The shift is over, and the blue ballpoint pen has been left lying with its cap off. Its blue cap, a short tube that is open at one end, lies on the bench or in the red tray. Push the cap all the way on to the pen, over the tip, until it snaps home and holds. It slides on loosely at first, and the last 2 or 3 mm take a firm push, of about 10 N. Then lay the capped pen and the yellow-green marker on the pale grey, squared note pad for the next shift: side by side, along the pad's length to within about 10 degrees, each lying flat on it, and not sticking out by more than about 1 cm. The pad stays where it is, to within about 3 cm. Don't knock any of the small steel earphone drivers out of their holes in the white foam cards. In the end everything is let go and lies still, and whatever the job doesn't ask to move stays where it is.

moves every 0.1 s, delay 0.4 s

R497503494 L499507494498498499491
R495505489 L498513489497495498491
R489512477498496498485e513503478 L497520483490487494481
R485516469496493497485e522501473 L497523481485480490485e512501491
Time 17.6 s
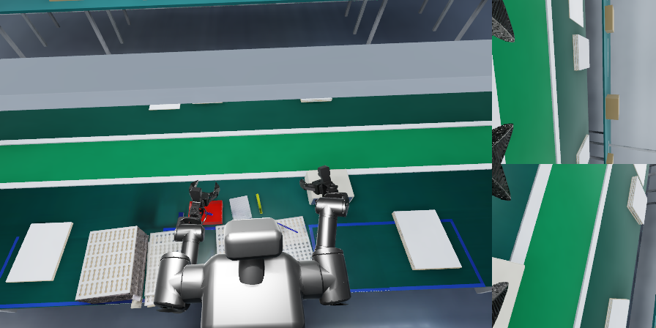C556 R578810437475558577595499532095e571769305 L440808433512523597599500488094e436774284

R483524457492486493473 L500518482484476488478e518501499
R480526452490480492480 L501520481481475488485
R480526450490478491473 L503517484481473486479
R480525450490478490481 L500514487482473488485e499497530
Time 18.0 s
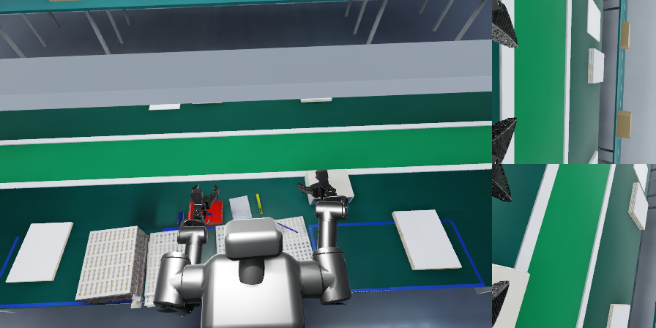C556 R572814427470562573592498539081e576769298 L438817426492539592599490513075e441774283

R479526450489478490479 L500516487481474488481e496496535
R479526451489478491487 L498517487481474488487
R479526452490479491493 L498516488482474488492
R480527452490479491500 L500518487481473488500
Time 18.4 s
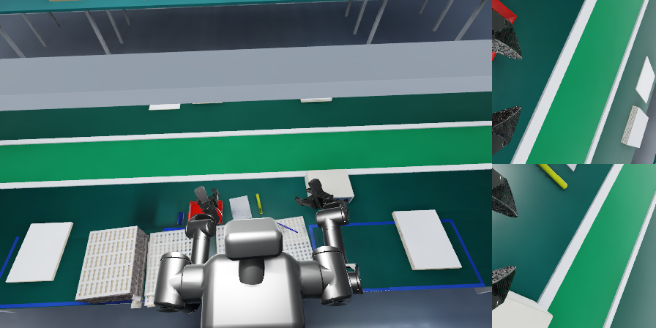C556 R564823409460574554577495563055e586767292 L437825418470565570584482552055e444774289

R482526459493485494500 L498519487482475489500
R486524467496491496500 L499519488484478490500
R489520476497495498500 L498518488491487494500
R493515484 L498516491497495498500
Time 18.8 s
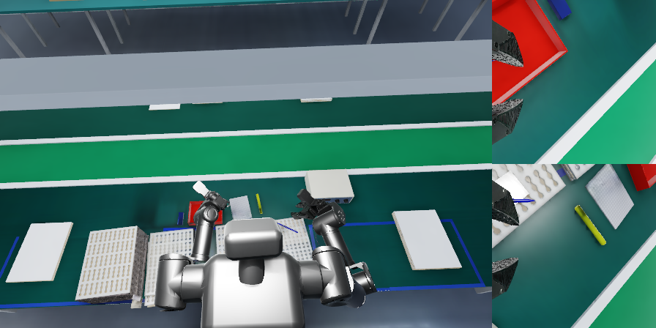C556 R554835388457586527552499586043e594763288 L436836408464589528548492587042e444770305

R498507493 L500511493e491500501
R498504496 L500505496e491499501
L497500500
hold
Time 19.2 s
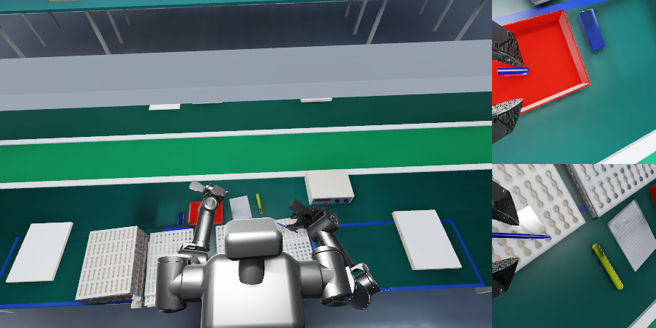C556 R551841380458588522546500589043e595762287 L435842404467594512533499595042e444767313

hold
hold
R503508497500500500485 L501507495500499500487
R507515495501499500485 L503515490500497500487
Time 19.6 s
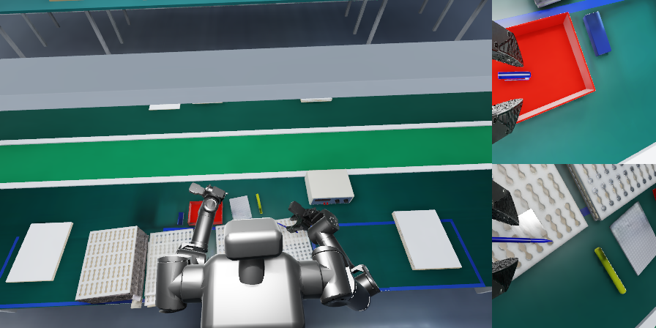C556 R550842379457588522546500589043e595763286 L435843403468594511532500595042e442767312

R507525493500499500480 L504527487499497500482
R506530494499500500487 L504534490499497500488e498498505
R502521496499500500492 L502524493499498500493e493496507
R499510499 L499509499
R499504502 L500504502
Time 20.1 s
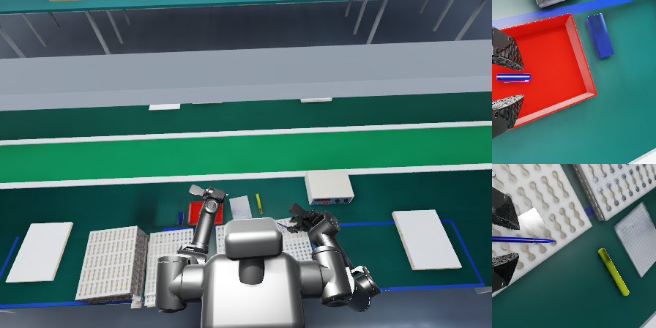C556 R552848378457588522545499589027e595763285 L436848401467594511529499596029e442767312

R499504501 L501505499
R500502501500500500480 L501505498499500500477e493498503
R500501500500500500481 L502505497499500500477e493498503
R500500500500500500488 L500500500500500500485
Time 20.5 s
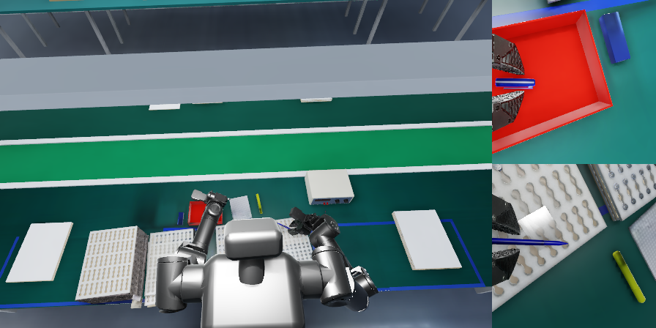C556 R552854377457588522545500589019e593763285 L436855400467594510527499596022e442767313

R500500500500500500493 L500500500500500500490
R500500500500500500493 L500501499500500500490
R500500500500500500493 L501501499500500500490
L502501499
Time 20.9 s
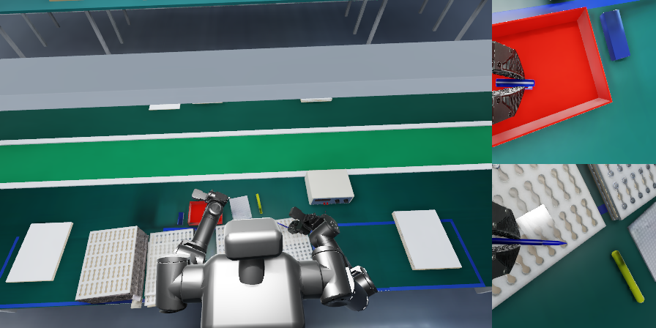C556 R552854378457588522544499590007e593763286 L437854401467594510527499596010e440766314

R500493500 L501495499
R500486500 L501488499
R492472500498501504493 L501472499501502500490
R484463498495503507493 L503459499502504500490e476502489
R468470499489507518493 L520454502509514500490e470505479
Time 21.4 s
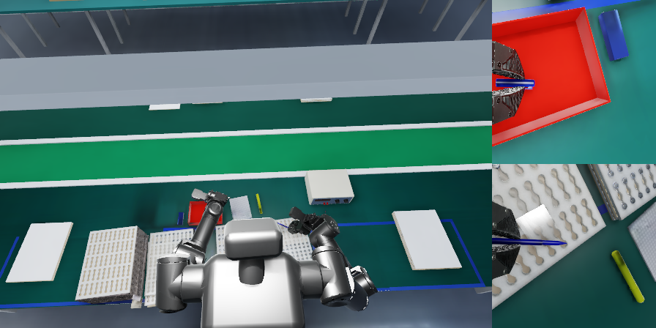C556 R552853377457588522545500589007e593763286 L437853401467594510526499596010e439766314

R455481498484510528493 L536453504515524501490
R454489499482512530493 L557470498516529501490
R453492499481512530493 L564483499517530502490
R453493499480512530493 L570491496516530502490
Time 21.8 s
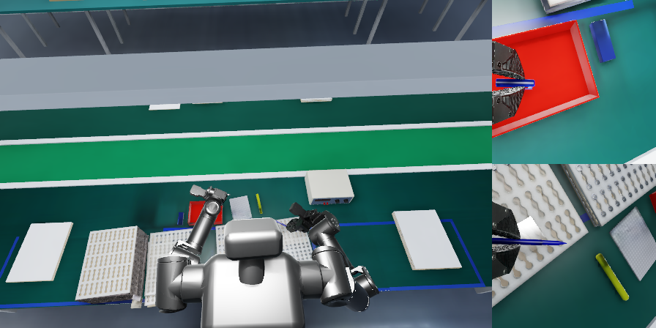C556 R544842375446583515548515587007e592764287 L439837403467593519535493594011e433767309

R453493500480512530493 L568490497516530502490
R452492502483510527493 L563492494512524501490
R451492503486509523493 L557494492508516501490
R464491509492505513493e487500515 L541499489504508500490
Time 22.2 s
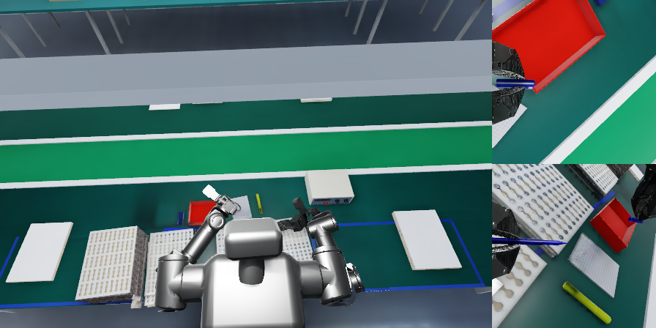C556 R522838373414550507542564564007e579768293 L468825405484580557574471561011e427770300

R477492514498502504493e499497515 L525503486501503499490
R493495511 L509504491
R499498503 L505503495
L502500499
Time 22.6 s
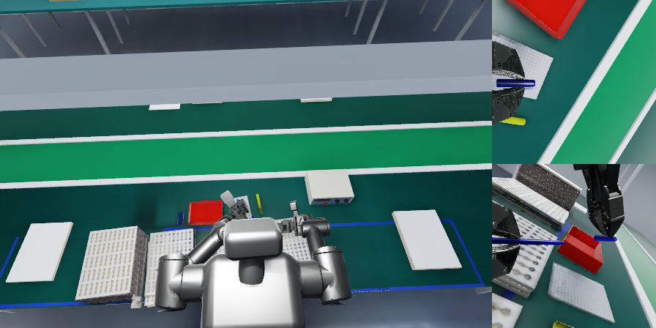C556 R506835374404527510528583548007e571770299 L486823402495574568585467542011e427770298

hold
hold
hold
hold
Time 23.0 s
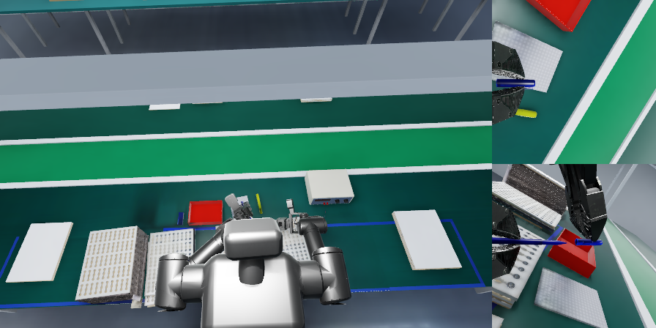C556 R504834377404528510529583548007e571770301 L489824400496574568585467542011e429771296

hold
hold
R498498502
R497497504
R496496504
R496496503e507497506
R496497503e508497506
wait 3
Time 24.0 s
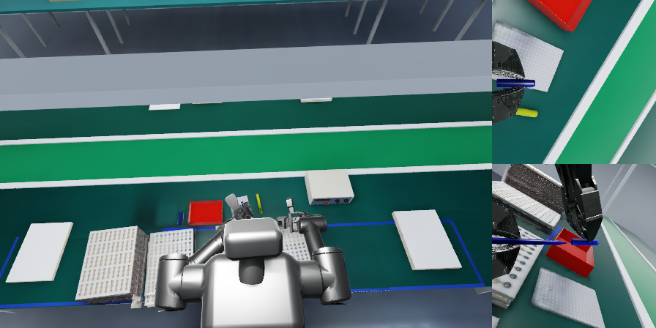C556 R502833378404527510528583548007e571769302 L489824400496574568585467542011e429771296

hold
R500500501
R499500501
R498499504
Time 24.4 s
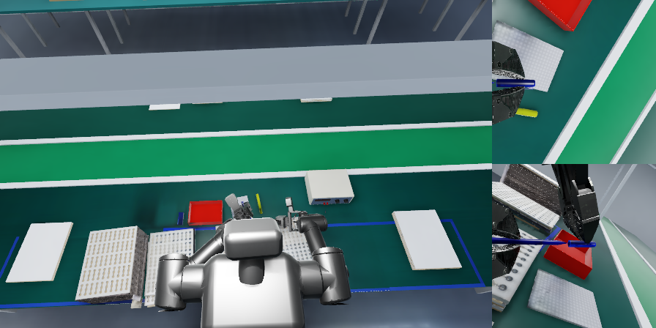C556 R503833378404528510529583548007e573769303 L489824400496574568585467542011e429771296

R496498506
R493496510e503496513
R491495513e503495516
R493496512
R492496513
R494497509
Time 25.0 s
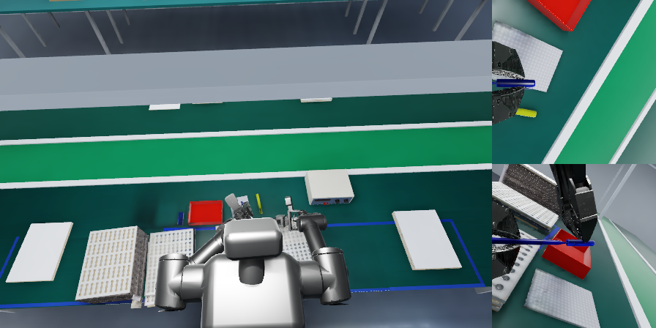C556 R501832381404527511529583548007e573768306 L489824400496573568584467542011e429771296

R495498507
R495498506
R495498507e503495511
R496499505e505495510
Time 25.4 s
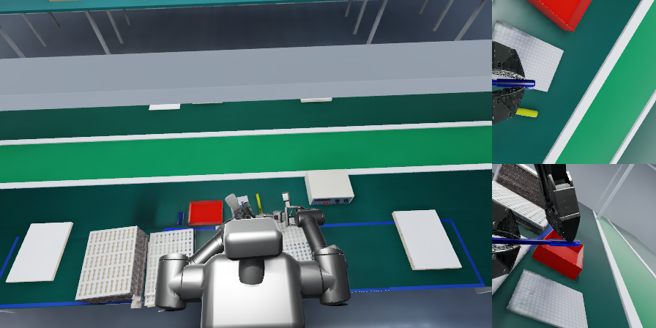C556 R498830385404528510529582549007e572767310 L489824400496574568585467542010e429771296

R498499505 L502500499
R497498507 L502500498
R496497509 L502500499
R496497509 L503500498
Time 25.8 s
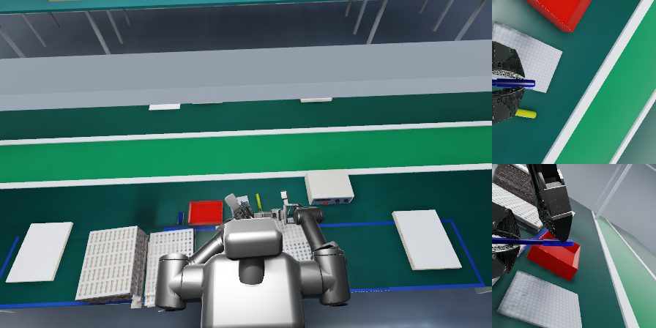C556 R497830387404527510528583548007e572766313 L488824400495573568584467542010e429771296

R498497508 L504500498
R499497506 L505501497
R499498506 L506501496
R499498506e502497505 L506502496
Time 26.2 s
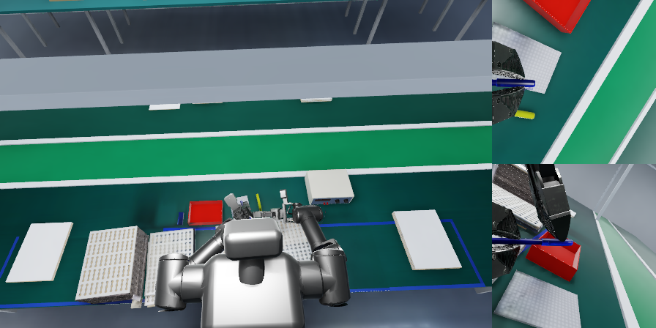C556 R496830388404527509528583548007e572765315 L487824401495573568584467542010e429771296

R499498505 L506502496
R500498505 L506501496
R500497505 L506501496
R500497505 L506501496
R500498505 L506502496
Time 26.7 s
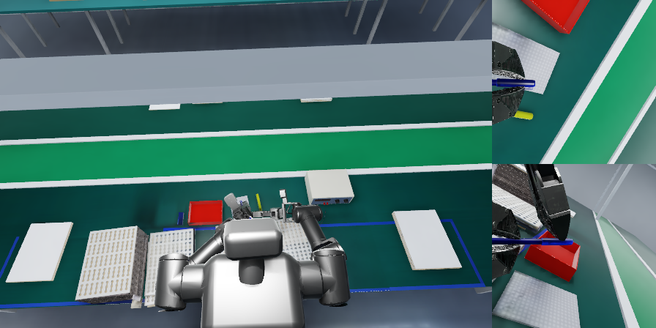C556 R495830388404528509528583547007e573764315 L487824401494573568584467543010e429771296

R499498505 L506502496
R499498505 L506502496
R499498505 L506502496
R499498505 L506502496
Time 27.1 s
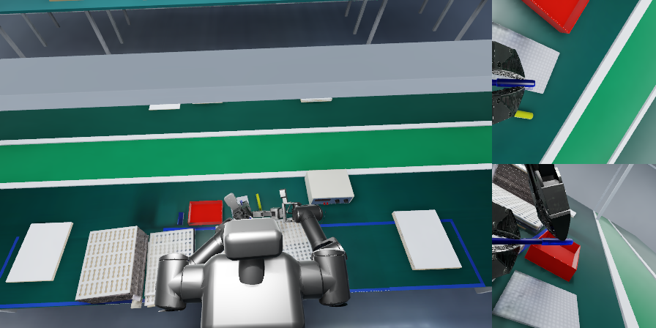C556 R495830388404528509529583548007e573764315 L487824401494573568584467542010e429771296

R501498503 L506502496
R502499500 L506502496
R503500499 L505502496
R503500498 L504501497
R503500497 L503500498
R503500497
Re506498501
Re504498503 L498499502
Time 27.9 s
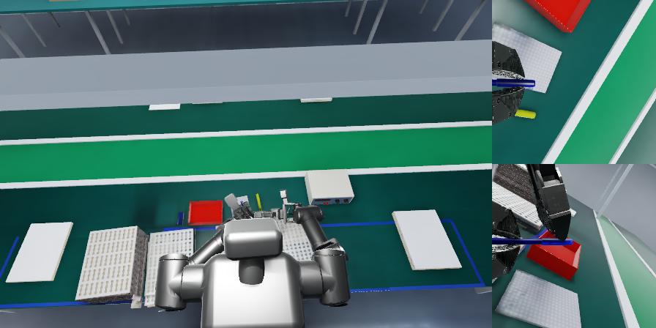C556 R497830387404528509529583548007e574765314 L488824400495573568585467542010e429771296

L498500502
L498500502
L498499501
L498499501
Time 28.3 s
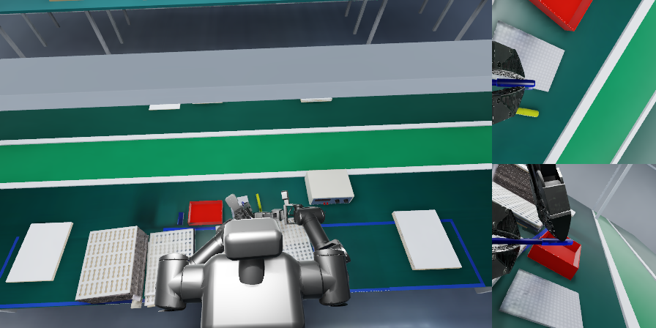C556 R498830387404528510529583548007e576764313 L489824399496574567585467541010e429771296

L498500501
L498500501
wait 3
R499500500500499500518
R499500500500500500517
R500500500500500500514
R500500500499500500506
hold
hold
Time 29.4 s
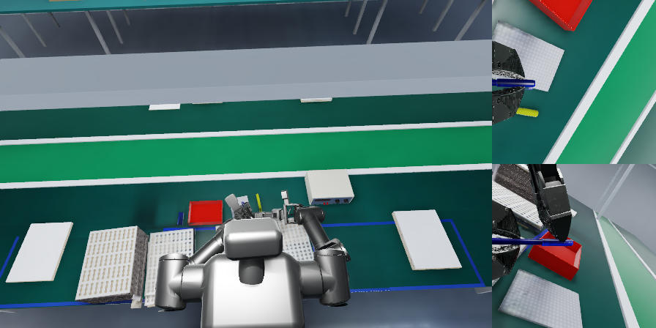C556 R497830387404528510529582549018e576764314 L489824400496574568584466542010e429771296

hold
hold
R506498499
R512497498
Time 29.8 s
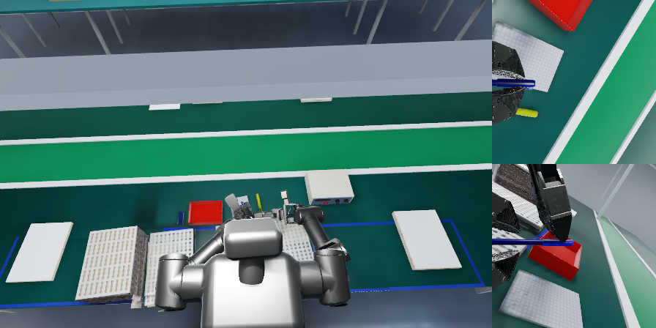C556 R497830387404528509529583548024e577764314 L489824400496574568585467542010e429771296

R527495497500500500505 L498504504499501501490
R538494494500500500505 L496508508
R551496491500500499515 L491516516493505503490
R558498488500500499513 L487523521487509506490e494486539
R557500488500501499509 L478525535484512510490e498476558
R550500489 L477530540480516512490
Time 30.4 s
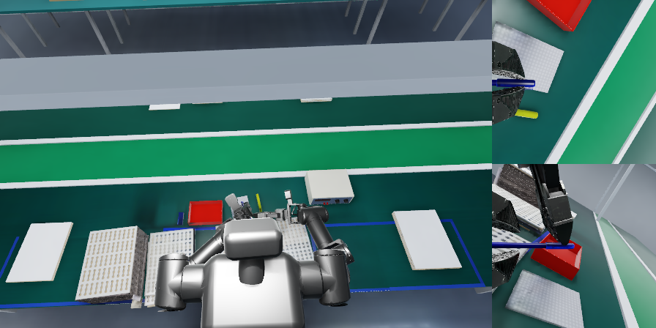C556 R508827385404527509528583548029e583763311 L488828401497576565586469540010e429769302

R535500491 L478530539482513511490
R525501495 L481529536485510509490
R512501497 L491528519492506505490
R506501499 L493521510498501503490
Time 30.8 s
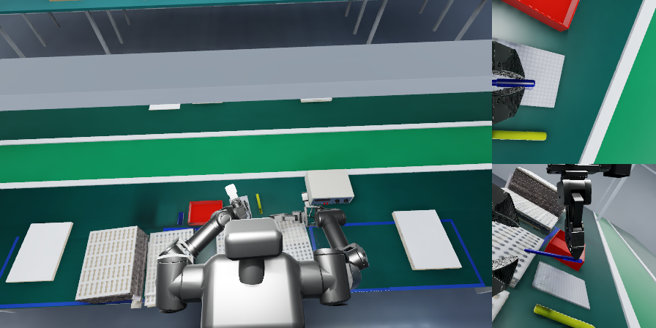C556 R527826381404527509528583548039e592760308 L482841410497589545595489529010e431762317

R502500499 L499517500
L501509499
L502506500
L502506500
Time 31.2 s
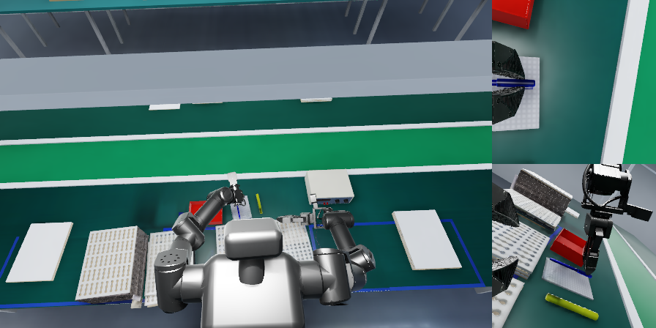C556 R533826380404528510529583548039e595759306 L477852419493594534598499521010e441752334

L502506500
L501506500
L502506500
L502506500
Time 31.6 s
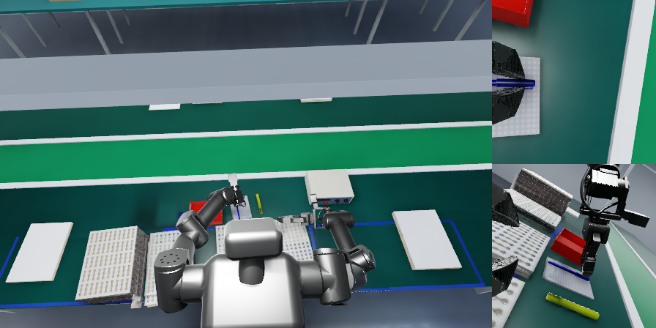C556 R533827380404528510529583548039e595759306 L476853419492594533598500521011e444751335

L502505499
L502505499
L502505499
L502505499
L502505499
L501505499
L501504499
L502504499
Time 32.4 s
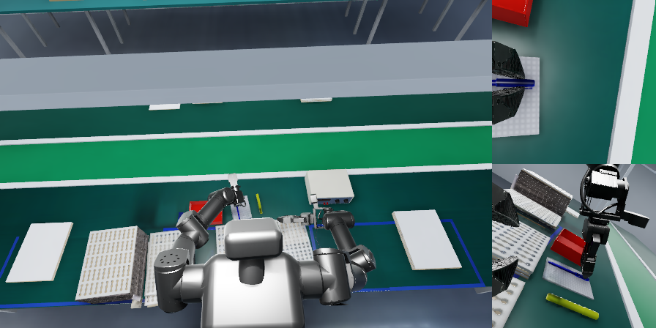C556 R533826380404528510529583548039e595759306 L476854419492594534598500521011e444750335

L502504499
L502504498
L502504498
L502503498
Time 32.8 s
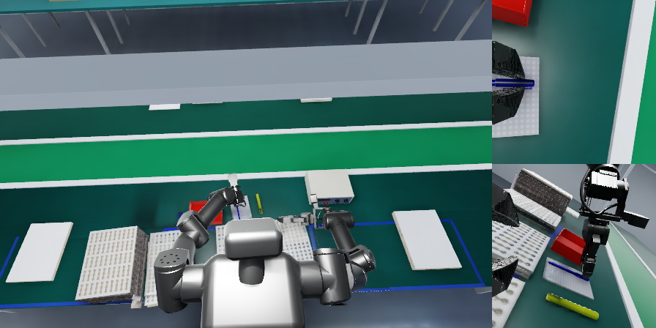C556 R533826380404528510529583548039e595759306 L476854419492594534598500521011e445750336

L502503498
L502503498
R495502506503496498500 L502503498500500499514
R491505511506493497500 L502503498500500499511
R486504516515484493500 L502496496500500500508
R486505516522475488500 L501488495
R486502518527470486500 L496473490500501499507
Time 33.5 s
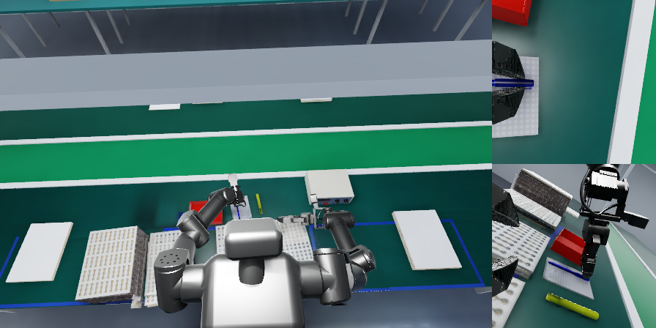C556 R533827380405529508529582550039e594758309 L477854420493594534598500521012e444750335

R487502517530468485500 L489462485500501499507
R487503516530467484500 L475462475500500499518
R488503515530466484500 L467465466500500498515
R488503515530466484500 L462472464501500499510e444503467
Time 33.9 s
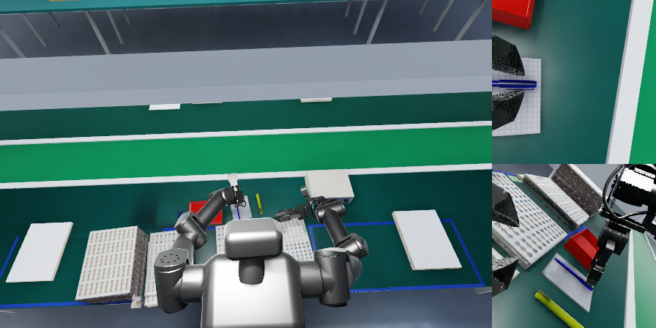C556 R528831386414548485515553583039e589755321 L475846417492594534598501521023e435753331

R488503516530467484500 L465476466e451497470
R486502516530466484500 L475483475
R487503515530466484500 L484489483
R487503514530466485500 L494495491
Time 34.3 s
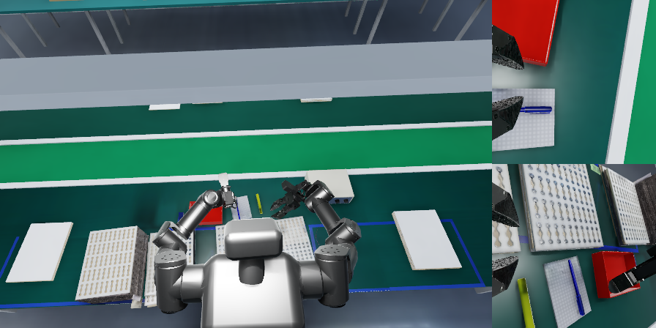C556 R525833391440576476477512596039e585750330 L461832404493594534598500522039e417756321

R489504513529466484500 L499499497
R489504513529466484500
R487504513529466484500e499499501
R489505512529466484500e500501499
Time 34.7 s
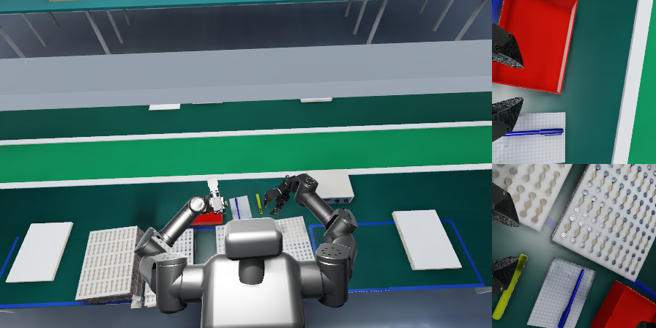C556 R521835397467594489437486576039e584747334 L454828399493594535598500521039e407755315

R486506510529466485500
R487510509526469485500
R488512510523472486500
R488515508515482492500 Le497496503
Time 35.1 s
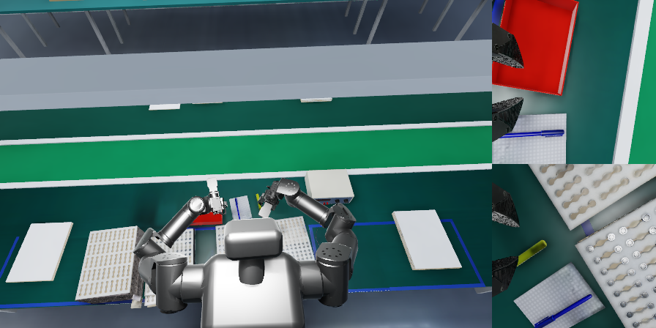C556 R518838404489597523406483528039e584746336 L455828398493594534598500521039e406755314

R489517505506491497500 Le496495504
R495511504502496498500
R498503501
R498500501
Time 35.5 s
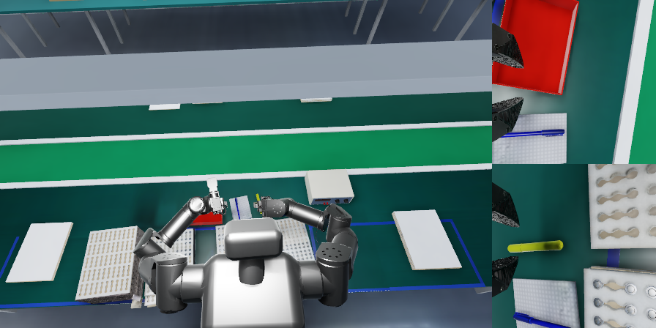C556 R513843409491586551401499485039e582747336 L455828398493594534598500521039e406754315

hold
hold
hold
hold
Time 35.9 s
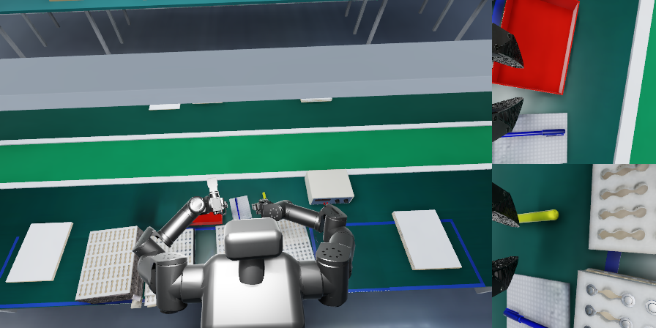C556 R512845410492585551401500483039e580747336 L455828398493594534598500521039e406754315

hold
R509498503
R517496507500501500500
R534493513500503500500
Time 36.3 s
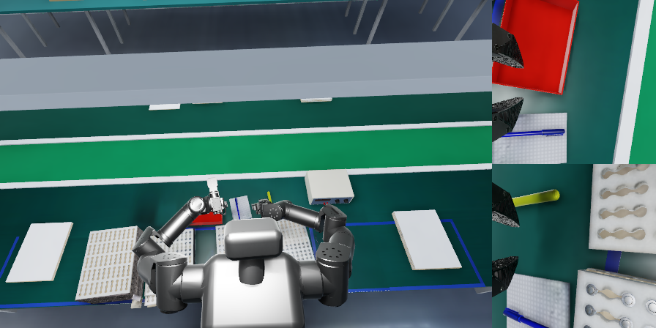C556 R512845410491585551401500483039e581747336 L455828398493594534598500521039e405754315

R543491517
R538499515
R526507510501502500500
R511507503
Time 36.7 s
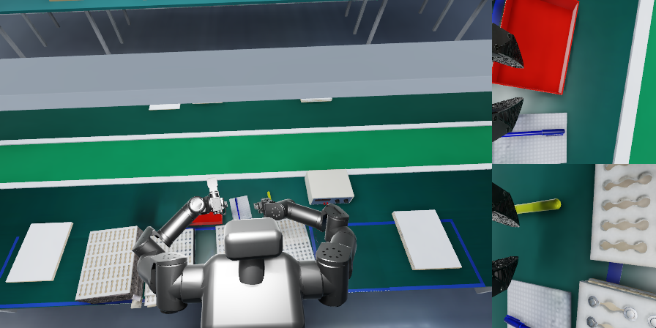C556 R520843413491586551401500484039e584745336 L455828398493594534598500521039e405754315

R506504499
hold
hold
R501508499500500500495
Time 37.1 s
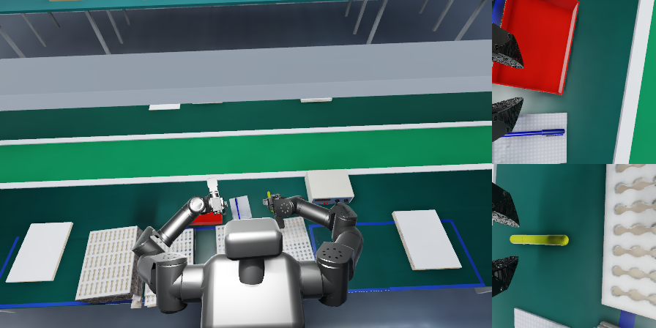C556 R529845416492585552401500486039e588744335 L455828398493594534598500521039e405754315

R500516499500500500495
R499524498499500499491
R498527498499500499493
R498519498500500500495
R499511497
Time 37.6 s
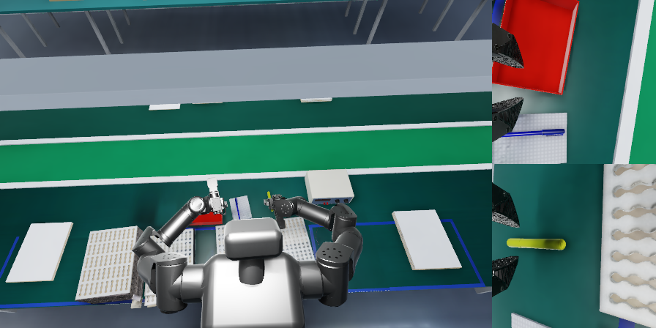C556 R529847417492585552401500486036e587745335 L455828398493594534598500521039e405754315

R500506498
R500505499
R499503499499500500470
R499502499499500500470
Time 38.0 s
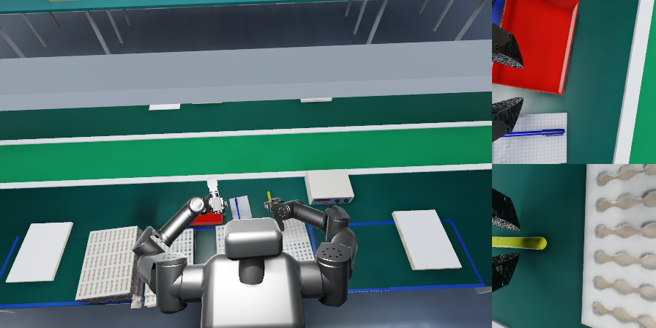C556 R529855416493585552401500486030e582747335 L455828398493594534598500521039e405754315

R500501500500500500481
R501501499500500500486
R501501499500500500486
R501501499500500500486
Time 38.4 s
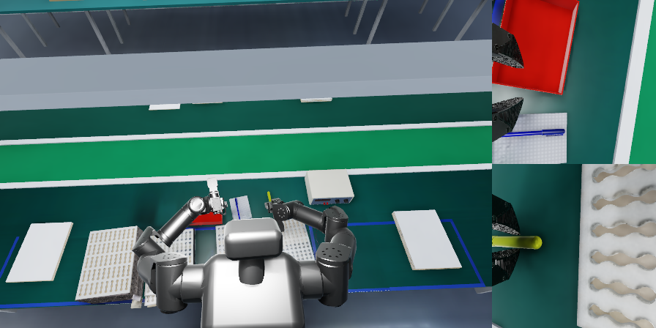C556 R528856416492585552401500485015e582748335 L455828398493594534598500521039e405754315

R501501499
R501501499
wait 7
R500495499
R500489499
R490478499
R480468500
R460473495501498501490
R447483490501497501490
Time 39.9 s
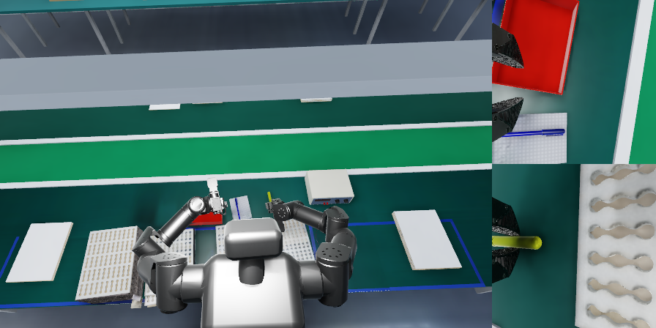C556 R529854414493586551401501485015e583747335 L455828398493594534598500521039e405754315

R435490485501496502490
R434493483501496502490
R440500484501496502490
R445505486501497502490
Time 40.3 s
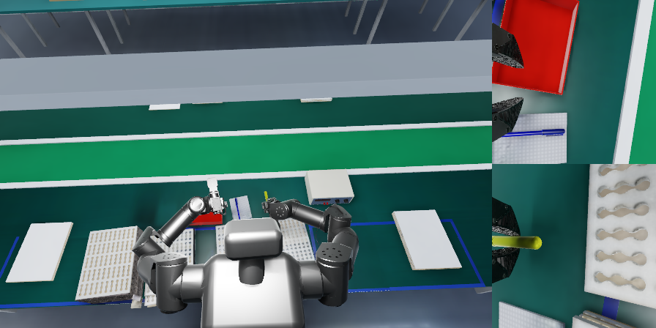C556 R518847411494586551401502484015e581747336 L455828398493594534598500521039e405754315

R466513492
R482518497
R496514502
R496507501
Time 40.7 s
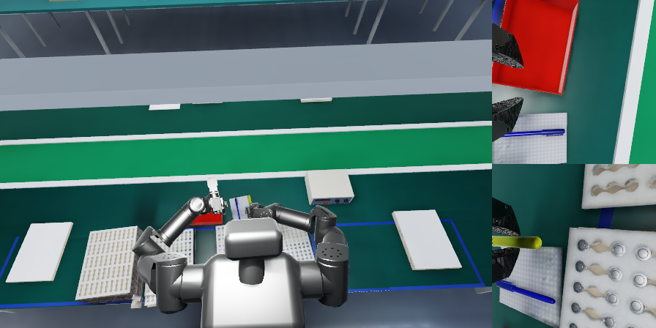C556 R494849404489585551402500479015e569751336 L455828398493594534598500521039e405754315

R495501503
R496500503
R496500502
R496500502
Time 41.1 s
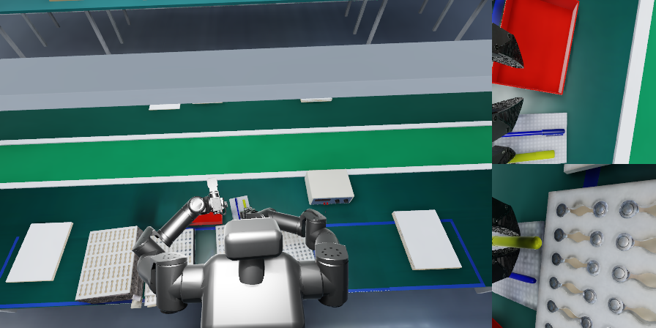C556 R492855403489585551402501479015e563753335 L455828398493594534598500521039e405754315

R496500502
R497500502
R497500502
R497500502
R497500502
R497500502
R497500502
R497500502
R497500502
R497500502
R497500502
R497500502500500501514
R497500502500500501511
R497500502500500500508
R495499501
R494499500
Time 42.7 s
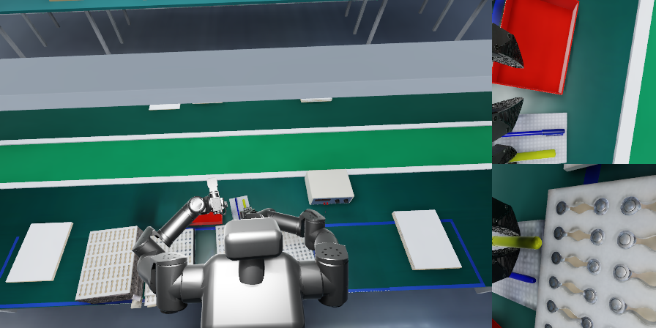C556 R492855403490585551402501479018e562753335 L455828398493594534598500521039e405754315

R494499500
R494499500
R494493499
R494487498
